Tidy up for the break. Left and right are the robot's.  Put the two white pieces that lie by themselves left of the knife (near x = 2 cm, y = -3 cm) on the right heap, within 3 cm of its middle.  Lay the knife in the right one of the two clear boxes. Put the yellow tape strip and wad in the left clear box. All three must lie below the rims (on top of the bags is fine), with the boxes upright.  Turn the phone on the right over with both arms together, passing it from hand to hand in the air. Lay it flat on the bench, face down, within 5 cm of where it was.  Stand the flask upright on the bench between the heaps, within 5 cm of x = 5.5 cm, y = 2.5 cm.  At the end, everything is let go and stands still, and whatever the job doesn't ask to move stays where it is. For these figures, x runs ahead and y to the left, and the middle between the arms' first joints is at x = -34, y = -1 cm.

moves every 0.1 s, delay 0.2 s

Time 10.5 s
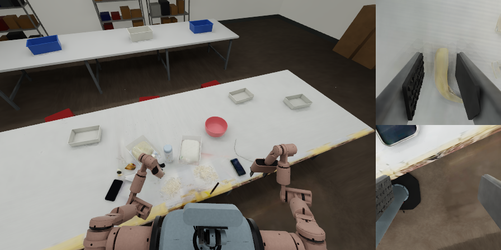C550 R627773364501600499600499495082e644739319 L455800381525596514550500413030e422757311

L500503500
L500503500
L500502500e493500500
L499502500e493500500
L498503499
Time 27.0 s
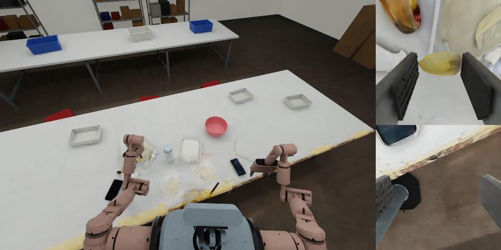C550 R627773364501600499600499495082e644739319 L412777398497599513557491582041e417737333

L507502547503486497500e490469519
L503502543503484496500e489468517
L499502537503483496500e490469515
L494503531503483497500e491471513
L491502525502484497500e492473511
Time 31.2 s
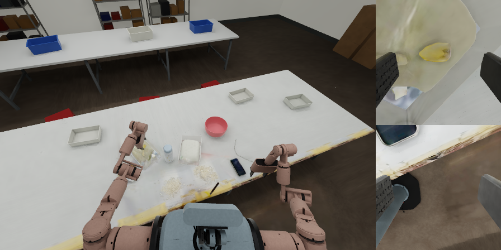C550 R627773364501600499600499495082e644739319 L414780433499598521507479598081e409711347

L556475532514521496500e497498501
L576468531517527494500e496498501
L596464522519532493500e495499500
L611465505518535492500e495499500
L622469483516538491500e496499501
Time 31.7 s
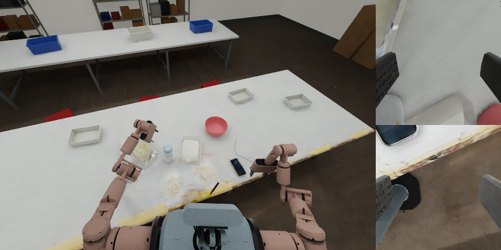C550 R627773364501600499600499495082e644739319 L442767446519590540536456582081e408709348

L626473460515539489500e496500500
L621479438511537488500e495501500
L609487421507535488500e496500500
L594491412505532488500e497501500
L574496412502526489500e497502499
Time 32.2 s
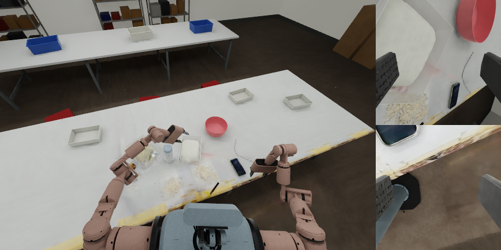C550 R627773364501600499600499495082e644739319 L509751423566569530564428525081e406709348

L554498421499521491500e497501499
L536499438498515493500e498501500
L519500462499508496500e498501499
L506501485500503498500e499501500
L501501497
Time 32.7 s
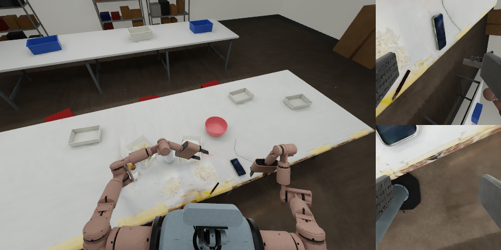C550 R627773364501600499600499495082e644739319 L533750389581558506558419504081e405709348

hold
hold
hold
R497502505500499501500e496500502
R488508519501496502500e486500506
R478516535502492503500e473500510
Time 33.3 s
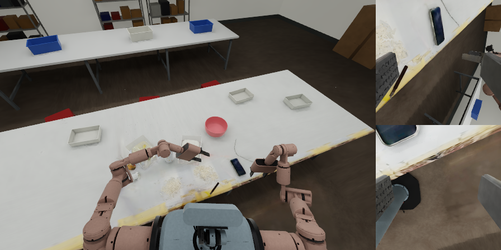C550 R627773365500600499600499495082e641739320 L534750386582557505557418503081e405709348

R469523546502488504500e462499514
R465530547501485502500e456497515
R463532542500483500500e454494514
R465531533500482498500e456493511
R471525523500484498500e464494508
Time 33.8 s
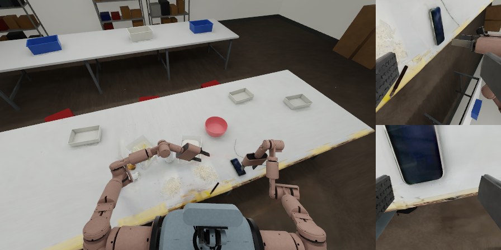C550 R615785384497600501599503516082e629739325 L534750386582557505557418503081e405709348

R481516512500490498500e477496504
R491506504500496499500e491498502
R497501500
hold
hold
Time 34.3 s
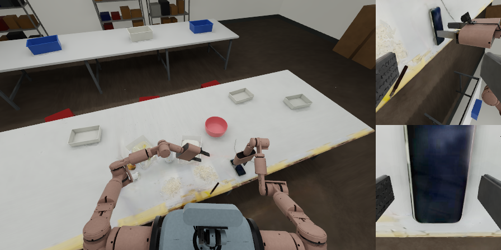C550 R606794392500600500594500534082e616737328 L534750386582557505557418503081e405709348

hold
R501506501500502500500
R502511501500503500500
R502512500
R501512500500502500500
R501509500
R500508500
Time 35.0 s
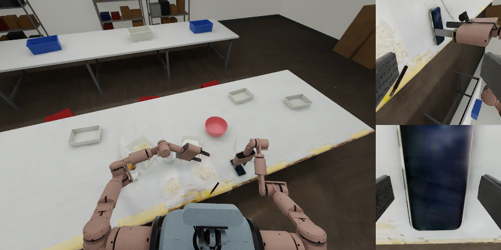C550 R606797394500600501595500532082e616737328 L534750386582557505557418503081e405709348

R500508500
R500508499
R500507500
R500507500
R500504500
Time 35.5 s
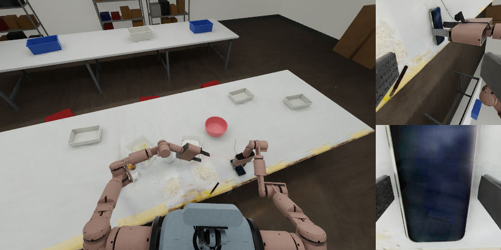C550 R606801394500600501595500531082e616739327 L534750386582557505557418503081e405709348

R500502500500500500495
R501500500500500500495
R500500500500500500489
R500500500500500500489
R500500500500500500489
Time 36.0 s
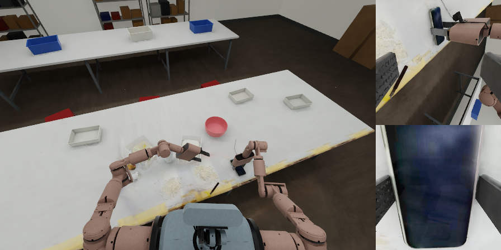C550 R606802394500600501595500531076e616739326 L534750386582557505557418503081e405709348

R500500500500500500495
R500500500500500500495
R500496500500500500495
R500493500500500500505
R500491500
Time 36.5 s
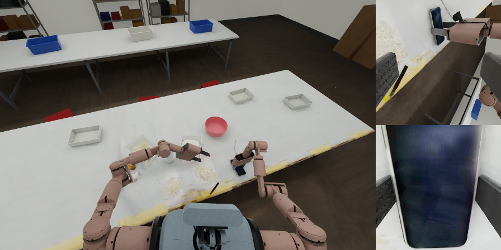C550 R606802393500600501595500531075e616739326 L534750386582557505557418503081e405709348

R500490500
R500489500
R500490500
R500494501
R500498501
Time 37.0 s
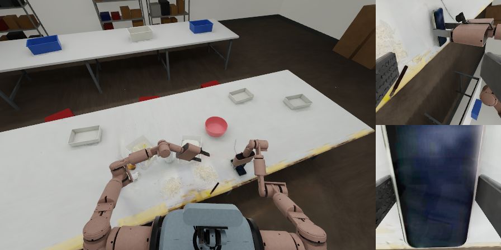C550 R606799392500600500595500531075e616738327 L534750386582557505557418503082e405709348

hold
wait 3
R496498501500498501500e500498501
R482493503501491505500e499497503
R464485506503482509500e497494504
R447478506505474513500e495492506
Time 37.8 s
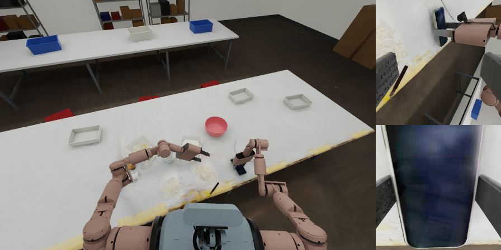C550 R604797393498600500594502534075e616737328 L534750386582557505557418503082e405709348

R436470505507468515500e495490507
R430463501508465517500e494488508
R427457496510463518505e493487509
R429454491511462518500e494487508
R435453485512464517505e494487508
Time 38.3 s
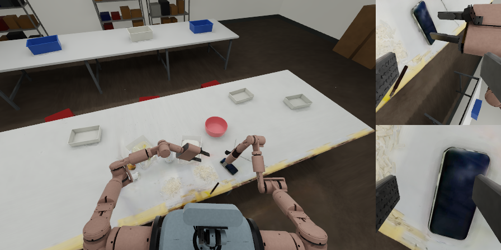C550 R575782396471596504559514579070e614733331 L534750386582557505557418503082e405709348

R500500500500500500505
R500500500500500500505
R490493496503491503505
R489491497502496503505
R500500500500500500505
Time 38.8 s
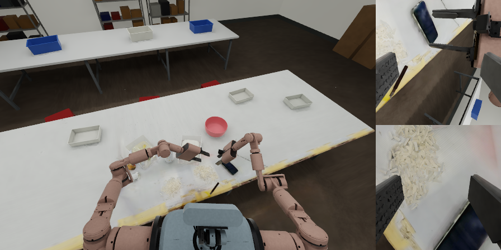C550 R557769393455589502526511596060e613730333 L534750386582557505557418503082e405709348

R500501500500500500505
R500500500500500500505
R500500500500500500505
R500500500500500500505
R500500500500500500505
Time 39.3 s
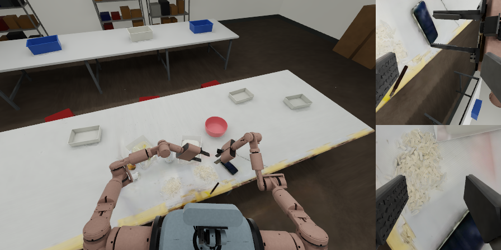C550 R557769393455589502526511596052e613729333 L534750386582557505557418503082e405709348

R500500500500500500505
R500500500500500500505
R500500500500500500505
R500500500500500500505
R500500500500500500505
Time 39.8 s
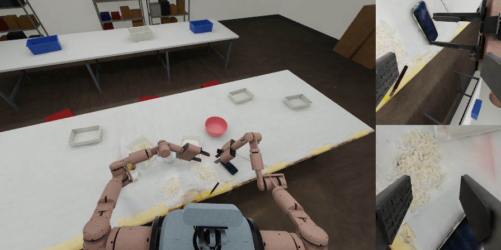C550 R557769393455589502526511596044e613729333 L534750386582557505557418503082e405709348

R500500500500500500505
R500500500500500500505
R500500500500500500505
R500500500500500500505
R500501500500500500505
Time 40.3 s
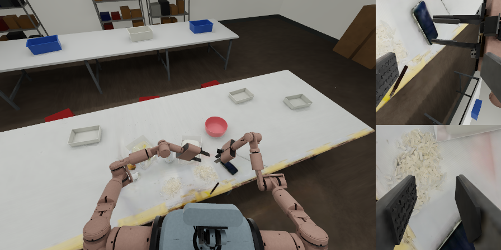C550 R557769393455589502526511596035e613729333 L534750386582557505557418503082e405709348

R500500500500500500505
R500500500500500500505
R500500500500500500505
R500500500500500500505
R500500500500500500505
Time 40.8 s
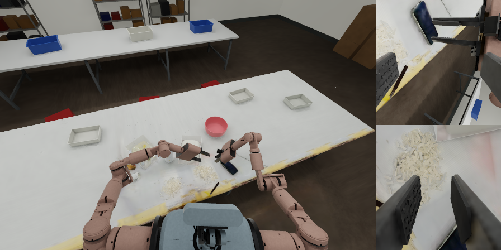C550 R557769393455589502526511596027e613729333 L534750386582557505557418503082e405709348

R500500500500500500505
R500500500500500500505
R500500500500500500505
R500500500500500500505
R500500500500500500505
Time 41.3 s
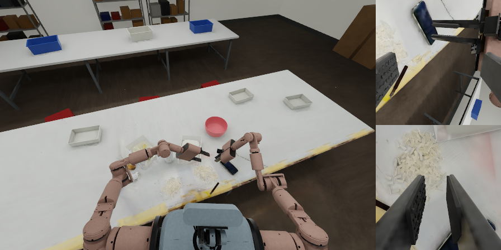C550 R557769393455589502526511596018e613729333 L534750386582557505557418503082e405709348

R500500500500500500505
R500500500500500500505
R500500500500500500505
R500500500500500500505
R500500500500500500505
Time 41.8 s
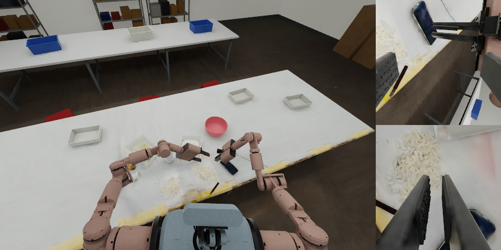C550 R557769393455589502526511596008e613729333 L534750386582557505557418503082e405709348

R500500500500500500505
R500500500500500500505
R500500500500500500505
R500500500500500500505
R500500500500500500505
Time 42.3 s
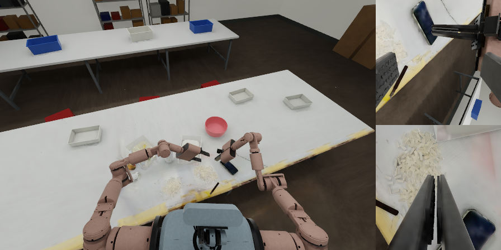C550 R557769393455589502526511596001e613729333 L534750386582557505557418503082e405709348

hold
R505503501499503498540
R509507501498505496540
R511508501499505496540
R511508501499506496540
R511509500498506495528
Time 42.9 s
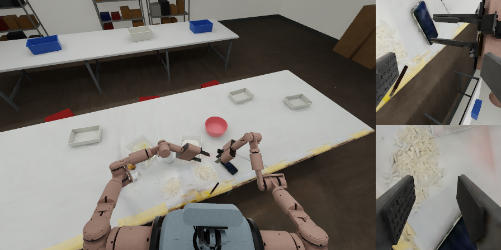C550 R559771393458591503531511594046e613730333 L534750386582557505557418503082e405709348

R511509501498505495509
R511509501499505496500
R511508501499506496500
R511509501499506495500
R510509501499506495500
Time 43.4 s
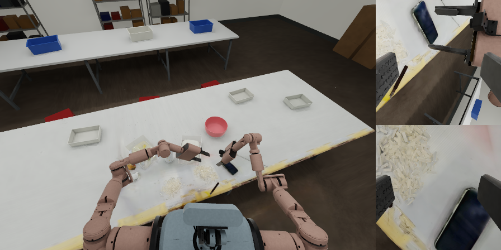C550 R564776394466594504542511590081e614731332 L534750386582557505557418503082e405709348

R510508500498506496500
R511508500498505496500
R511509501499505496500
R511509501499506495500
R511509501498506495500
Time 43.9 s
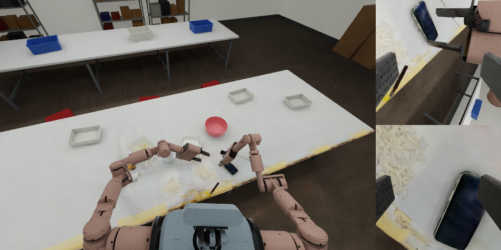C550 R570780394474596505552510585081e614731332 L534750386582557505557418503082e405709348

R511508501499505496500
R511508501499505496500
R511508501498506496500
R511508501498506495500
R510508501499505495500
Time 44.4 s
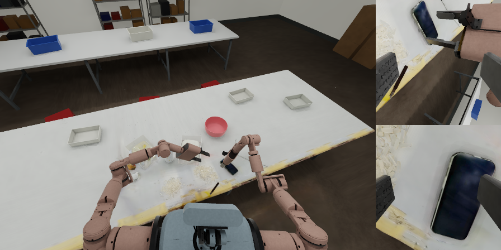C550 R576784394482598504561508579081e614732331 L534750386582557505557418503082e405709348

R506505500500503498500
R505504500499503498500
R507504501499504497500
R507505501499504497500
R506505500499503498500
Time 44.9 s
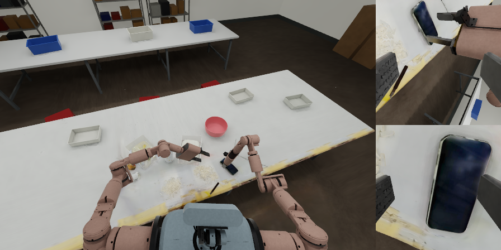C550 R580788394488599503568506573081e614732331 L534750386582557505557418503082e405709348

R506505500499503498500
R505504501500503497500
R504504501500503498500
R504503500499502498500
R504503500499502498500
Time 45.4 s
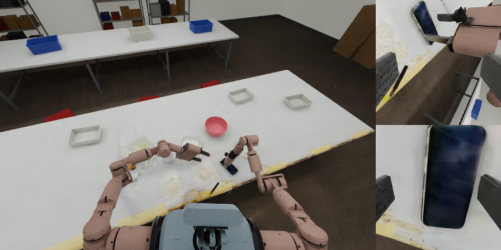C550 R583790394493600503573503569081e614732331 L534750386582557505557418503082e405709348

R504503500
R503503500500502499500
R503502500
R503502501499501499500
R502502501499501499500
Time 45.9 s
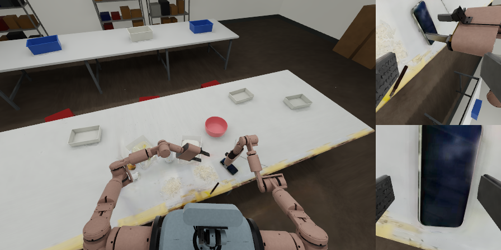C550 R585791395495600502575502566081e613731332 L534750386582557505557418503082e405709348

R502501500500501499500
R502501500500501499500
R502501500
R502501500500501499500
R502502500
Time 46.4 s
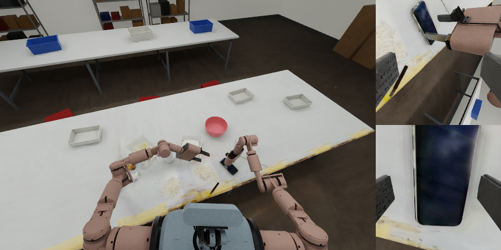C550 R586793395497600501576502565081e613731332 L534750386582557505557418503082e405709348

R502502500500501499500
R502502500499502499500
R502502500
R502501500500501499500
R502501501
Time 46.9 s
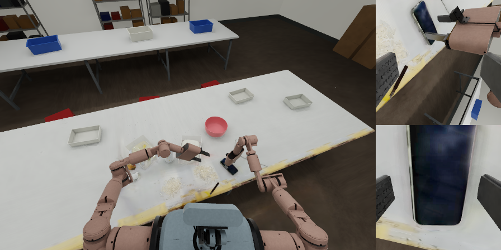C550 R588794394499600500578501563081e613731332 L534750386582557505557418503082e405709348

R501501501500501499500
R501501500
hold
hold
hold
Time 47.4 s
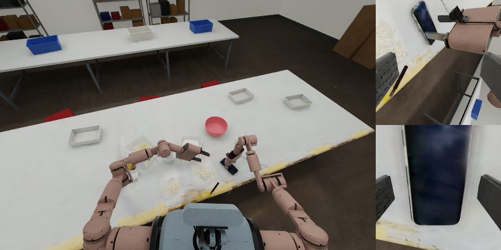C550 R588794395500600500579500562081e613731332 L534750386582557505557418503082e405709348

R501505499500502500500
R502510498500503500500
R502513498
R501513499500501500500
R501508499
R501507499
R500508500
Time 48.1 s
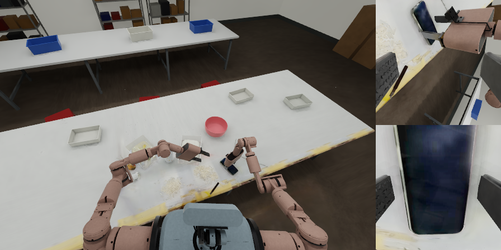C550 R588798394500600501580500560081e613733331 L534750386582557505557418503082e405709348

R500508500
R500507500
R500507500
R500505500
R500502500500501500495
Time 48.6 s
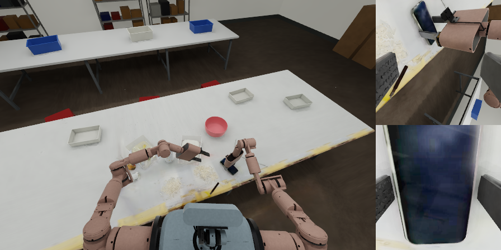C550 R589802395500600501581500559081e613734330 L534750386582557505557418503082e405709348

R500500500500501500495
R500500500500500500489
R500500500500500500489
R500500500500500500489
R500500500500500500495
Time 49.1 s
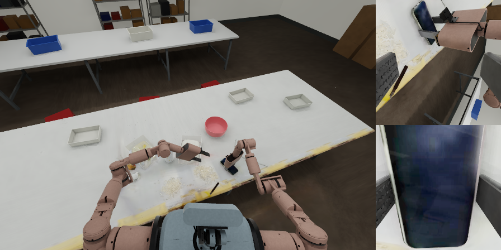C550 R589803395500600501581499559075e613734330 L534750386582557505557418503082e405709348

R500500500500500500495
R500496500500500500495
R500493500500500500505
R500491500
R500490500
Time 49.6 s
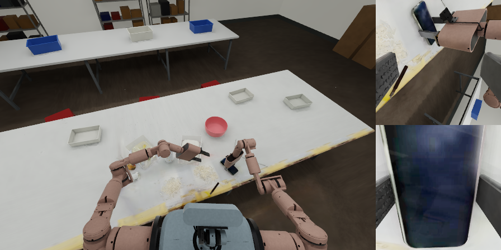C550 R589803394500600500581500559075e613734330 L534750386582557505557418503082e405709348

R500489501
R500490501
R499494500
R499498500
hold
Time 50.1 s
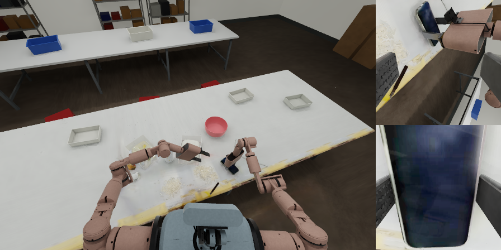C550 R589798394500600500581500559075e613733331 L534750386582557505557418503082e405709348

hold
R494496501500497502500e500498501
R477488501501489508500e500496503
R457476501502479515500e501494504
R442463499504470520500e500492506
R434451495508465523500e500490506
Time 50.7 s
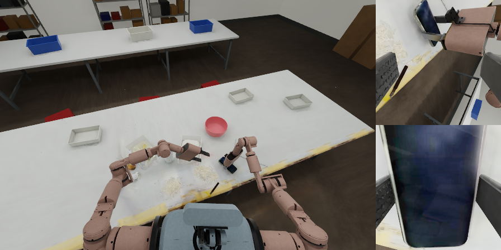C550 R580793394489599500570508571075e613731332 L534750386582557505557418503082e405709348

R433442491510464524500e501491506
R438439486511464524500e501489507
R448442484512468521500e501491506
R463452484511475517500e501494504
R478470489507485510500e500496502
